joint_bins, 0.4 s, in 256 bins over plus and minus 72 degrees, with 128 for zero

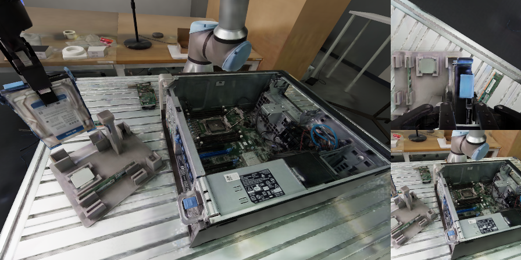R joints 24 -78 98 -110 -91 -185, 451 347 202, 0 -1 -100, 50 -86 1, 25. Camera 270 684 415, -28 -63 -72, -95 29 12

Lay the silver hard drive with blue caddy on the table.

126 134 120 144 108 170 1
